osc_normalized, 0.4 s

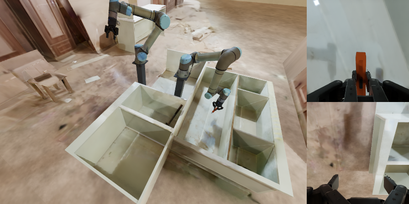R 371 -363 881, 48 1 -87, 1 100 2, 87. L 63 814 162, 0 0 -100, 37 93 0, 20. Camera 1253 590 1354, -58 -32 -75, -48 88 0

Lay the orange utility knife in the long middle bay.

[0.000, 0.000, 0.000, 0.000, 0.000, 0.000, -1.00, 0.006, -0.003, -0.360, 0.000, 0.000, 0.000, 0.99]
